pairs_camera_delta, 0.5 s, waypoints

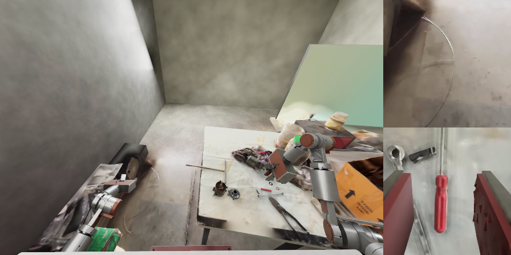R 427 276 731, -20 75 63, 19 -60 77, 24. L -424 354 884, -1 7 100, 100 2 1, 84. Base. Camera 801, 0 -80 -61

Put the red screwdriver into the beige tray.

R: position x=+1 y=+8 z=+5 rotation rx=-0.3 ry=+0.2 rz=-0.4 grip=-1 | L: position x=+0 y=+0 z=+0 rotation rx=-0.1 ry=+0.0 rz=-0.1 | base forward=+0 left=+0 turn_left=+0.0
